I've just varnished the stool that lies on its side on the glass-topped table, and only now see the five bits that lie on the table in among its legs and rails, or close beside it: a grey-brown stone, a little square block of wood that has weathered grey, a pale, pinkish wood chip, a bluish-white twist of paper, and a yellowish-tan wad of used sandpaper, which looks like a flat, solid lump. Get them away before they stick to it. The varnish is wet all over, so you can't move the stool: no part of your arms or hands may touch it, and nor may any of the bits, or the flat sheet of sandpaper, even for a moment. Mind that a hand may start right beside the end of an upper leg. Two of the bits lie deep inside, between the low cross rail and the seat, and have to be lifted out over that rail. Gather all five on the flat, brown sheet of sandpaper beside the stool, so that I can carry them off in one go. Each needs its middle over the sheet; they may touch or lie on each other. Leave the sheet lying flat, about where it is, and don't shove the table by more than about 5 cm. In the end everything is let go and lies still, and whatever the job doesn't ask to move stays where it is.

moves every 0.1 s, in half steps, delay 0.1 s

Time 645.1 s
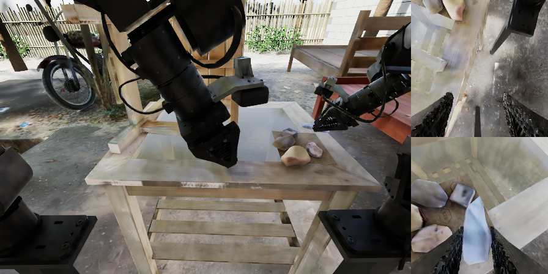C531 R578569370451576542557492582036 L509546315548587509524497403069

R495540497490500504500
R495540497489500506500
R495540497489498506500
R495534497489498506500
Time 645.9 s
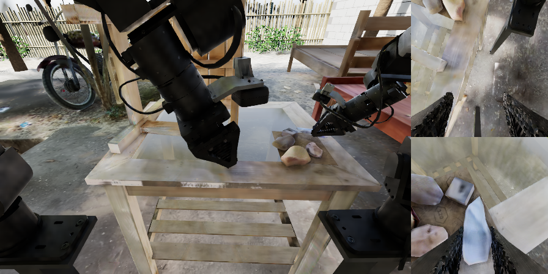C531 R578573370450577540557494582036 L509546315548587509524497403069

R495518497492498503500
R495516497492498503500
R496510499
hold
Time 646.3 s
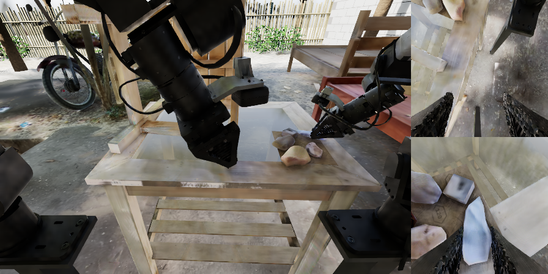C531 R578575369449577538557497582036 L509546315548587509524497403069

R498498502
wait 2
R501498504
R500496502
hold
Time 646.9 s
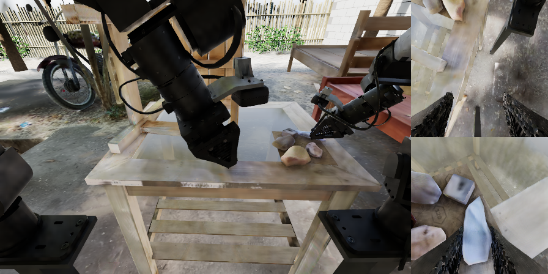C531 R578575370449577538557497582036 L509546315548587509524497403069

hold
hold
R500500498500500500520
R500498500500500500520
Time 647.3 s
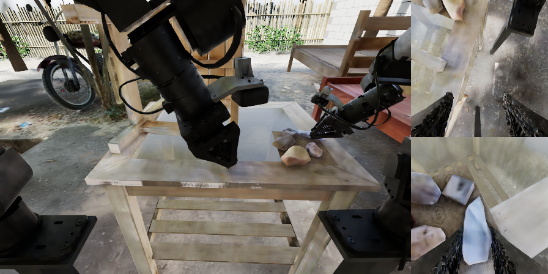C531 R578575370449577538557497582043 L509546315548587509524497403069

R500498500500500500512
hold
hold
hold
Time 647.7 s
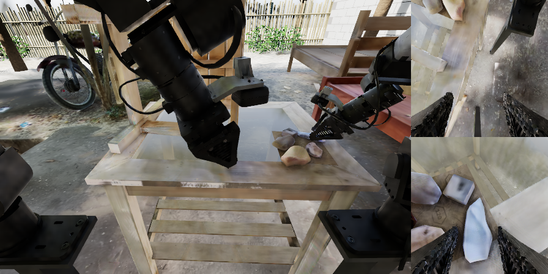C531 R578575370449577538557498582055 L509546315548587509524497403069

R500478500
R500458502
R501436496504500499500
R502420489508498499500
R516410471508496499500
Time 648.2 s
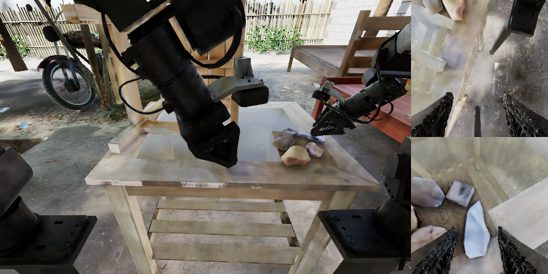C531 R578569370449577538556497583055 L509546315548587509524497403069

R529406457504494499500
R539430455
R532454458500500502500
R520476462
